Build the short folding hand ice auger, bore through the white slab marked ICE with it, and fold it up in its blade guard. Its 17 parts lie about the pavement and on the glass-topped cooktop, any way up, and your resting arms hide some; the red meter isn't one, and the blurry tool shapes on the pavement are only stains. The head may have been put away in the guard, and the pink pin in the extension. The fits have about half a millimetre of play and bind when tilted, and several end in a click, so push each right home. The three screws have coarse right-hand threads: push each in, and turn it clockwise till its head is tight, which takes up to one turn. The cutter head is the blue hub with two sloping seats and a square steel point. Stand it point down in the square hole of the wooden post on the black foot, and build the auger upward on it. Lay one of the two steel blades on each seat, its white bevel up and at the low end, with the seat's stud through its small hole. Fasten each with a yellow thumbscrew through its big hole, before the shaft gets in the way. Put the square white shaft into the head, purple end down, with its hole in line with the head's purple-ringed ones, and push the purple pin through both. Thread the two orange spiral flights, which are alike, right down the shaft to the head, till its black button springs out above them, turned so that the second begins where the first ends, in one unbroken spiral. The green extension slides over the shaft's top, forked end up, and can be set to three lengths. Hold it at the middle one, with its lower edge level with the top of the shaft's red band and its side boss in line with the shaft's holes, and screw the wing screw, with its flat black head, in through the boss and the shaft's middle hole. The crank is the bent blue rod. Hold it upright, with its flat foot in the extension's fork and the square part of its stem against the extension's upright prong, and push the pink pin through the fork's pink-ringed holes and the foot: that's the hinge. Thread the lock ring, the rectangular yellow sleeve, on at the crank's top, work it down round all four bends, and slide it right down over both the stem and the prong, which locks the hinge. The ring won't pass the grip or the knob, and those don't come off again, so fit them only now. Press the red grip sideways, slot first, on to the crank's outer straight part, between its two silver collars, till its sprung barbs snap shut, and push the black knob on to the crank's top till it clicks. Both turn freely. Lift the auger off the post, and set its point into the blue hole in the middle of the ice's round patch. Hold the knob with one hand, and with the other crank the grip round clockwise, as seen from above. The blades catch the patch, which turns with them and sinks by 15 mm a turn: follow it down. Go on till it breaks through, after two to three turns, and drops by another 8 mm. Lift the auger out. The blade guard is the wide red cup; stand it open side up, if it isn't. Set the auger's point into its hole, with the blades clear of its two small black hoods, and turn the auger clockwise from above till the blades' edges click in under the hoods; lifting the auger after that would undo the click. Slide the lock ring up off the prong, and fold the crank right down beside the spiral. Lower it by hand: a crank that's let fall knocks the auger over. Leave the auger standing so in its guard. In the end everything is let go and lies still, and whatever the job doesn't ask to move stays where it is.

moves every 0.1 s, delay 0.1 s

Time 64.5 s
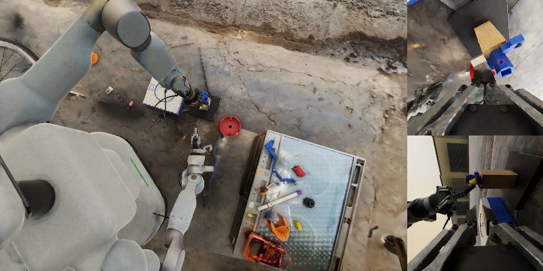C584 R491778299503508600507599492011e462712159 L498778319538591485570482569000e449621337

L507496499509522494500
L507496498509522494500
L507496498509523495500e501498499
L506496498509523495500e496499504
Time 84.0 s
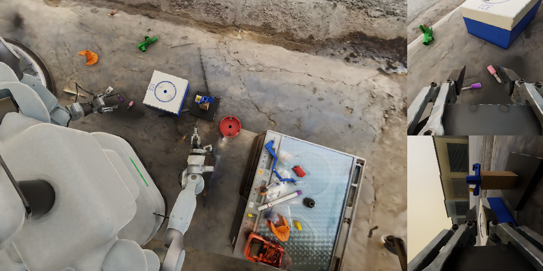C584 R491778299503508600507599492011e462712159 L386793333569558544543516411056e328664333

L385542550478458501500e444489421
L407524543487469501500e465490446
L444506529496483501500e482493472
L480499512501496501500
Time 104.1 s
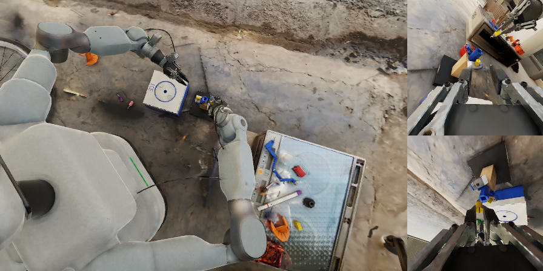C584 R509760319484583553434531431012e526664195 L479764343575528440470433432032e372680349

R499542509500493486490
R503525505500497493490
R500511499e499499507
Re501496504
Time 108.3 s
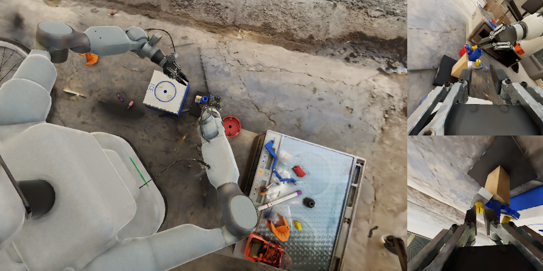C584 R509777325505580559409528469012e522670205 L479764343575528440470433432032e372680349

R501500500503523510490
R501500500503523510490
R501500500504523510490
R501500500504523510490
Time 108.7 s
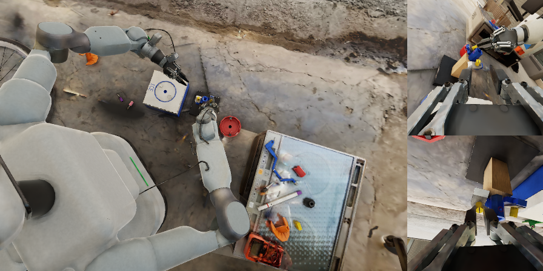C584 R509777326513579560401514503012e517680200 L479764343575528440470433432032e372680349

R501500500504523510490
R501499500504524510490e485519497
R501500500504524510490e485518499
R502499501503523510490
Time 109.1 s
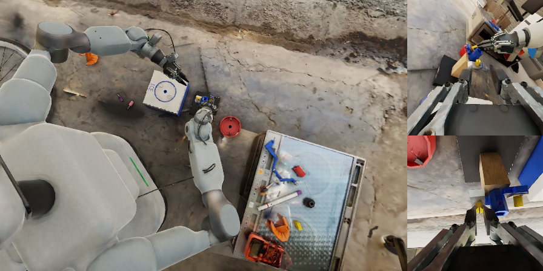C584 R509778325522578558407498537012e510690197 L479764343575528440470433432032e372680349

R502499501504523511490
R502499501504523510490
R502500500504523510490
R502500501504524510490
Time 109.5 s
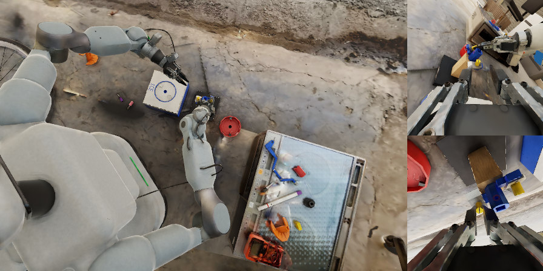C584 R509778326528580553426483565012e503697198 L479764343575528440470433432032e372680349

R502500500503524511490
R503499500503523511490
R503499500503522512490
R503500500503523512490
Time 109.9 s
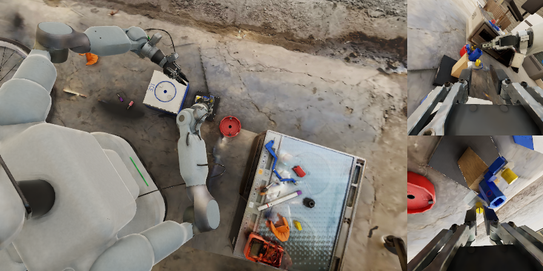C584 R509778326532583546455470584012e494703201 L479764343575528440470433432032e372680349

R503500500503523512490
R502500500503523512490
R503499500503523512490e493502511
R503499500503523512490e497499511
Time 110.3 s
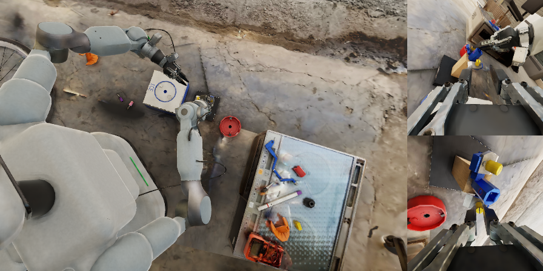C584 R509778326531587539492461592012e487707205 L479764343575528440470433432032e372680349

R503500500503522511490
R503500500504522512490
R502500501505522512490
R503499500505523512490e496500507
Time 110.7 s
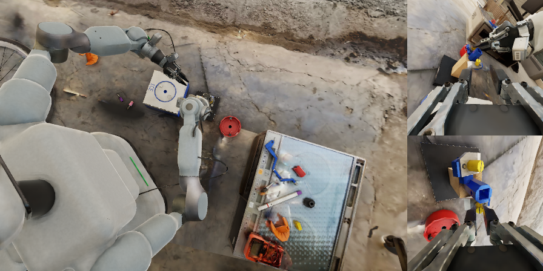C584 R509778326527590534528459587012e484708209 L479764343575528440470433432032e372680349

R503499500505523512490e497500506
R503499500504522511490
R503499500505523511490
R503500500505523511490
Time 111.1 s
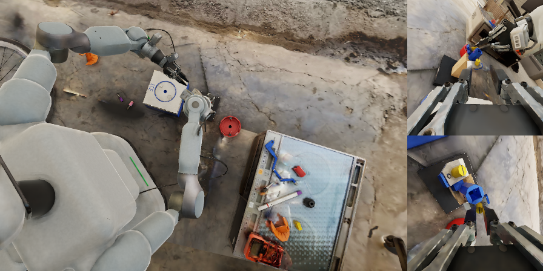C584 R509778326522592531561462569013e481709211 L479764343575528440470433432032e372680349

R503500500503513507490
R503499500501504502490
R503499500
R503499500
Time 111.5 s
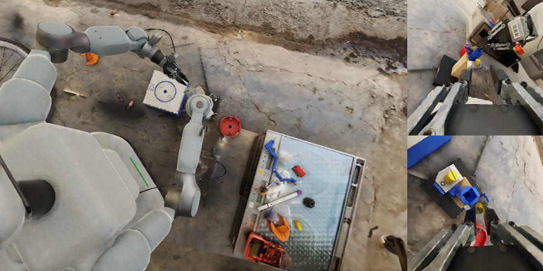C584 R509778326519593531574465558013e477710213 L479764343575528440470433432032e372680349

R503499500
R503499500
R503499500
R503499500
R503500500
R503500500
R503499500
R503499500
R503500500
R501499500500500500514
R500498499500500500510
R500498499500500500507
R497500500
R497501499
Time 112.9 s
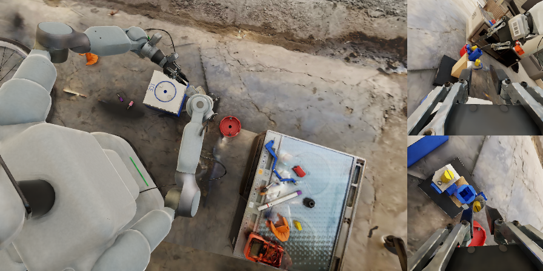C584 R510777326520593531574465557022e477710213 L479764343575528440470433432032e372680349

R497501499
R497501499
R497501499
R497501499
R497501500
R497501500
R498501500
R498500500
R498500500
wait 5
R496484495500500500521
R492468489500500500521
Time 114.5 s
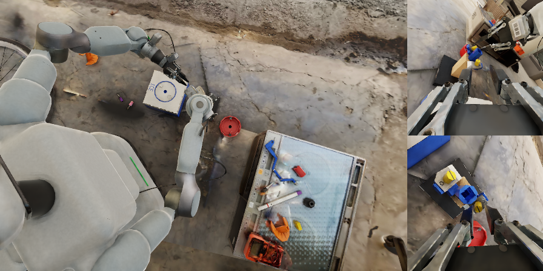C584 R509777325519593531575466557025e477710211 L479764343575528440470433432032e372680349

R496461473510503507515
R497463457519507516500
R508468441520511518500
R507465444521511518500
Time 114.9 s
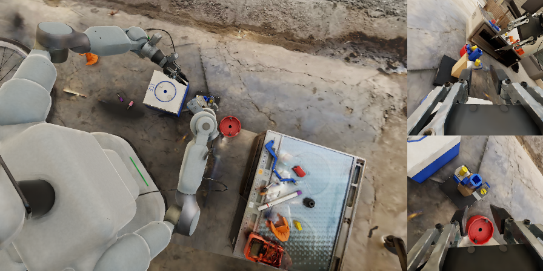C584 R506763312506589544583470548042e474714194 L479764343575528440470433432032e372680349

R510468442521512517500
R515472439520514516500
R517477438519516515500
R520479438518517515500
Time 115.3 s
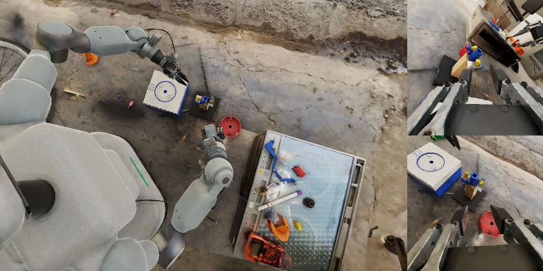C584 R509749290494571570595483526043e458715169 L479764343575528440470433432032e372680349

R522483436516518515500e455489463
R525484436515520515500e460487468
R528490435512521515500
R530492437510522515500
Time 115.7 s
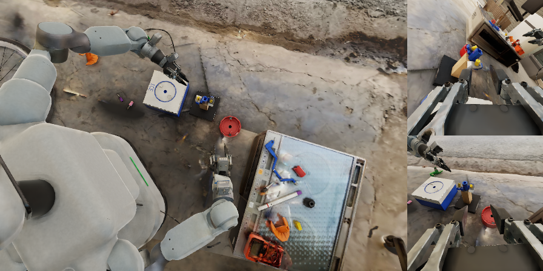C584 R518740266500551586600502499043e440712155 L479764343575528440470433432032e372680349

R532496440507523514500e473490487
R535499441505523513500e480490486
R537505442501523512500
R541507444498524512500
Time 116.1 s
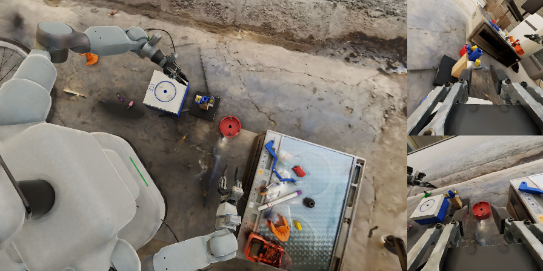C584 R531737243519543588592523469043e430709151 L479764343575528440470433432032e372680349

R543508449495524510500e498498496
R546510451493524508500e506497491
R545515455489522506500
R547518458487522504500
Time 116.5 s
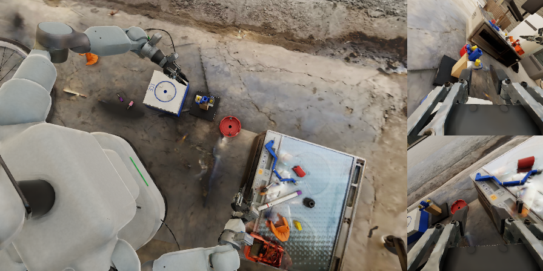C584 R551741223541553574572531438043e431706147 L479764343575528440470433432032e372680349

R546530459481521504500e544458439
R547534462479522502500e547474467
R549534468479520498500
R548532476480518496500
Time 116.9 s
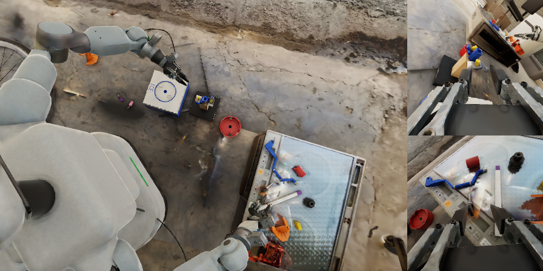C584 R572750206560568542547513413043e446695129 L479764343575528440470433432032e372680349

R528519491490510498500e524509513
R507506502e511500502
R501501498
hold
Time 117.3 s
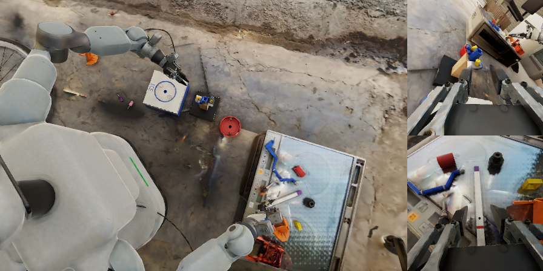C584 R581757202566571526537501407043e455698133 L479764343575528440470433432032e372680349

hold
R506507501499500500492
R511512503499500500492
R509510504500500500494e517492494
R507508503e519487489
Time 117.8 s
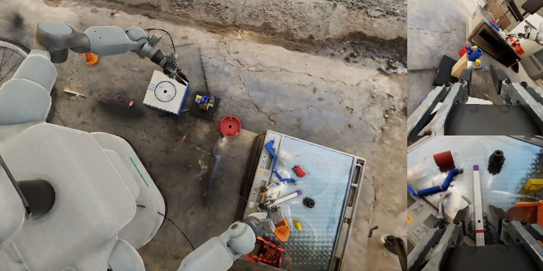C584 R584759202566571526536500407036e457698134 L479764343575528440470433432032e372680349

R507508502
R505509503
R504505502e514489493
R504504502e517485489
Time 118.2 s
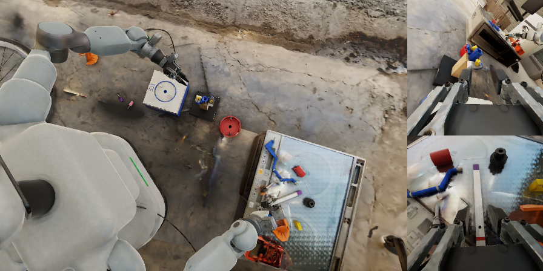C584 R586762203566571526536500407035e462695132 L479764343575528440470433432032e372680349

R505504501
R503506502
R504505502e512491496
R504504502e515488494
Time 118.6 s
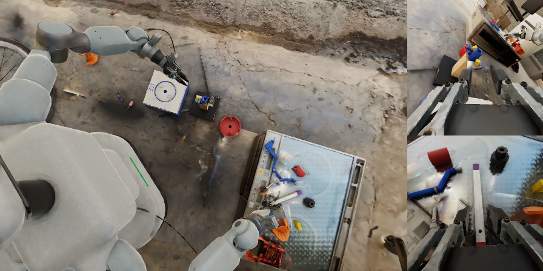C584 R588764204566571526536500407035e467692130 L479764343575528440470433432032e372680349

R503502500
hold
hold
hold
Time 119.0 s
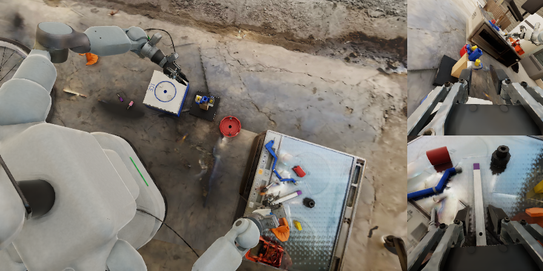C584 R588765204566571526537500407035e470689129 L479764343575528440470433432032e372680349

hold
R500500500500500500464
R500500500500500500464
R500500500500500500477
R500500500500500500487
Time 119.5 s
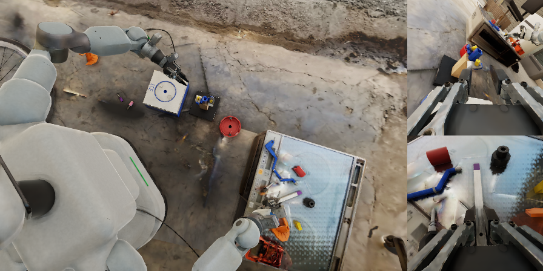C584 R588765204566571526537500407014e470689128 L479764343575528440470433432032e372680349

R500500500500500500486
R500500500500500500486
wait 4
R500485500
R500470500
R501455513491500488490
R498451525483500477490e509501504
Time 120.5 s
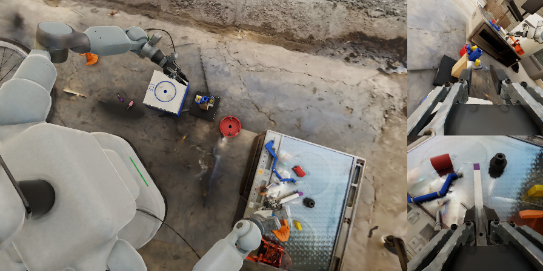C584 R589757203568570522535495407014e471688128 L479764343575528440470433432032e372680349

R487456542482499476490e513507512
R487457540480498476490
R488460541481498476490
R487464539482499477490
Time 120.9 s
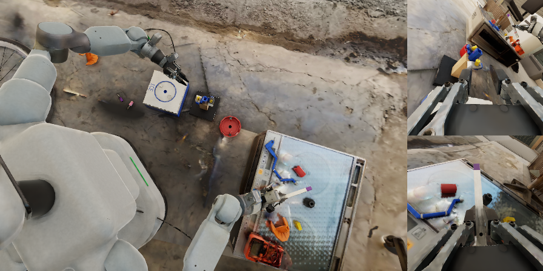C584 R587737214590544504525456414014e475692133 L479764343575528440470433432032e372680349

R486468537481498477490
R487469536480498476490e512516529
R487473534480498476490
R487474535481497476490
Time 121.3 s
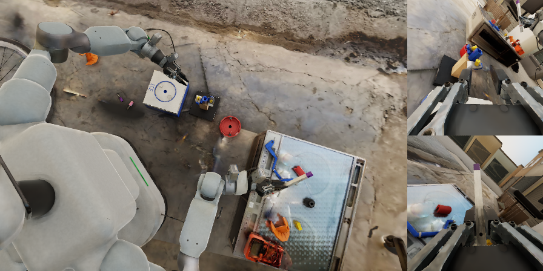C584 R582722228600508498505428431014e478700145 L479764343575528440470433432032e372680349

R487477533480497476490
R487477533480497475490e499513524
R486479532481496475490e495513521
R486484529481496476490
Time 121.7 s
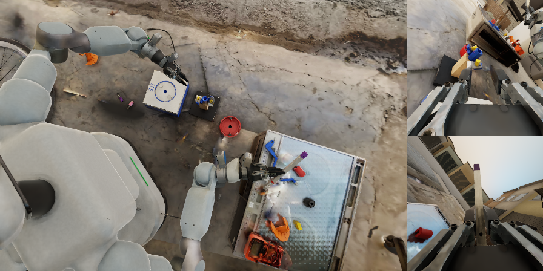C584 R575709242595471506477415453014e481704155 L479764343575528440470433432032e372680349

R486484528480495475490
R485484531481494475490e506502512
R485486531481493475490e504502510
R487490528482494476490
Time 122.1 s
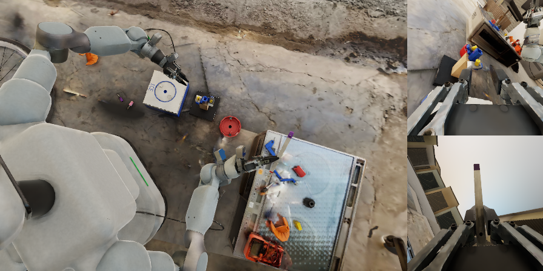C584 R567702256577442527448419473014e484704160 L479764343575528440470433432032e372680349

R486490528482492476490
R484490529481490475490
R483493529481489475490e513493502
R483495529482489475490e510494503
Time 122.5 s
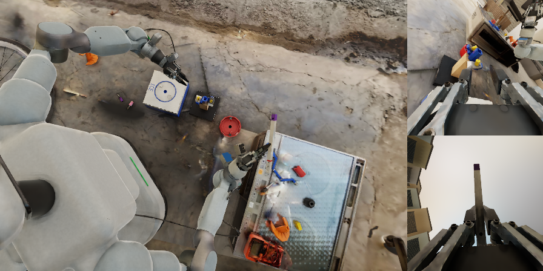C584 R558698269546429553424438483014e491701161 L479764343575528440470433432032e372680349

R486498525484490477490
R484497527483488477490
R482500529482486477490
R481501529483486477490e519486506
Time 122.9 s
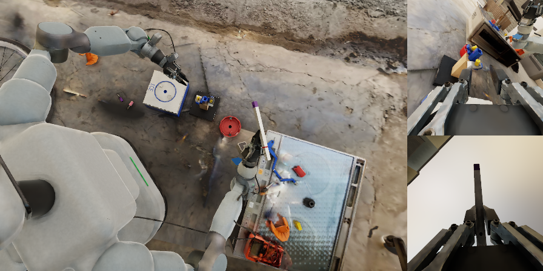C584 R549698281510436576409463480014e499695163 L479764343575528440470433432032e372680349

R480504529483485478490e517488509
R484502527484486479490
R481504528484484478490
R479507528484483478490
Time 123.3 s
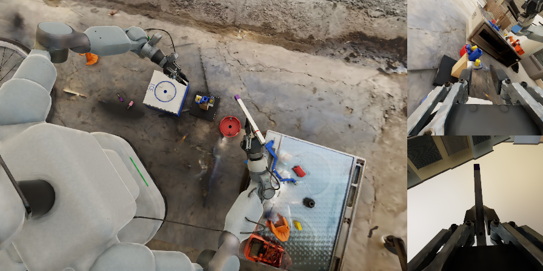C584 R539702292473461588407486465014e508688167 L479764343575528440470433432032e372680349

R476511529484483479490e523480524
R475512530484482479490e521480529
R474513530484482480490
R475514530484482479490
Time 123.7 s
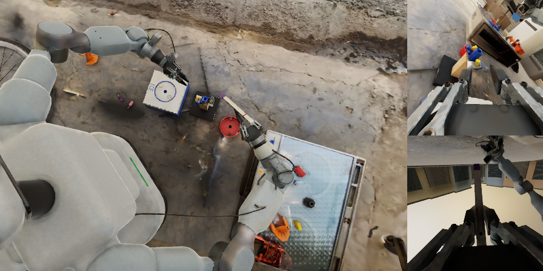C584 R528710303443496582418502443014e518679177 L479764343575528440470433432032e372680349

R473518530484482479490
R471520531484482479490
R469525530484481480490
R468528530485481480490
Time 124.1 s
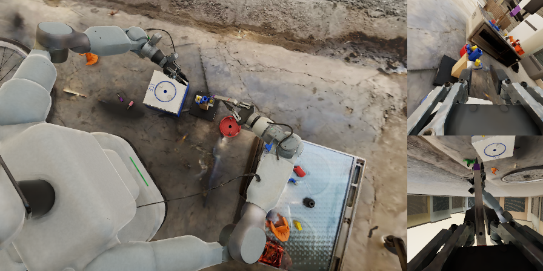C584 R517721313429535561437507422014e524668195 L479764343575528440470433432032e372680349

R468535529485483480490e498473564
R468539527486484481490e491476566
R476542519489487485490
R483541515492491490490
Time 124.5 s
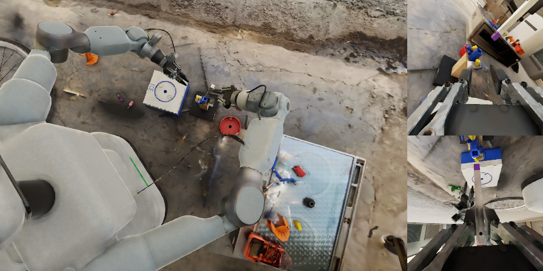C584 R503736324431564533460504408014e523660219 L479764343575528440470433432032e372680349

R495525506496496495490
R498508502
R502500500
hold
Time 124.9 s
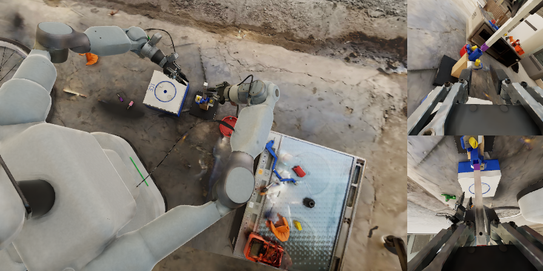C584 R501744326433570526466502406014e518661229 L479764343575528440470433432032e372680349

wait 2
R499502501500500499490
R499505500
R499508500
R500510500
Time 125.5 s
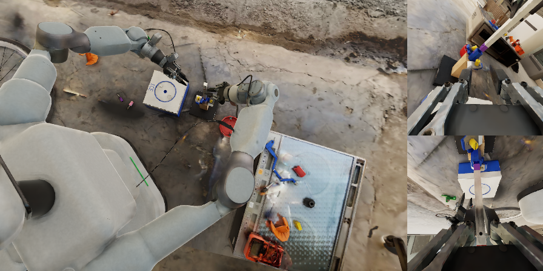C584 R501745326434571526465502406014e518661229 L479764343575528440470433432032e372680349

R499510500
R498510500e499499503
R499510500e499499503
R500509499
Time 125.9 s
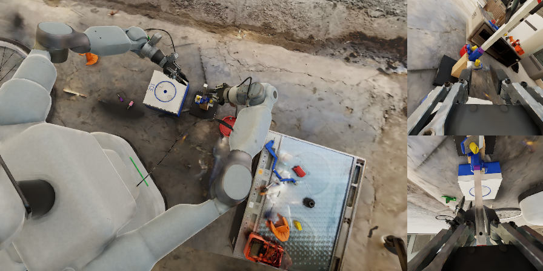C584 R501749326434570526465502406014e517662231 L479764343575528440470433432032e372680349

R499506500
R500507500
R499507501
R499508500
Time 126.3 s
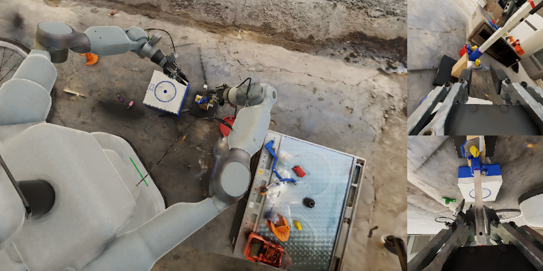C584 R501751326434570526465502406014e516662232 L479764343575528440470433432032e372680349

R500505500
R500503500
hold
Re502497498
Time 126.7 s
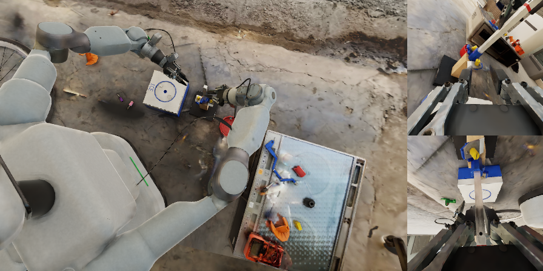C584 R501753326434570526465502406014e515663233 L479764343575528440470433432032e372680349

Re503496498
hold
hold
hold
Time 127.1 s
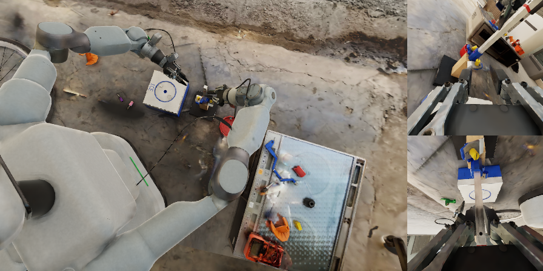C584 R501753326434570526465502406014e515663233 L479764343575528440470433432032e372680349

hold
R499499500500501500514
R500499500500501500510
R500499499500500500507
hold
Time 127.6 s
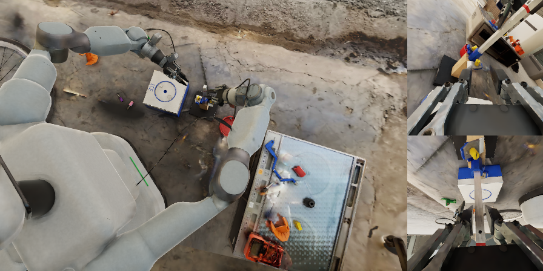C584 R501753326434571526465502406022e515662232 L479764343575528440470433432032e371679349

hold
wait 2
R512489495 L475504498511507505510
R524476490 L450507495521514510510
R537463489 L441505495523517511507
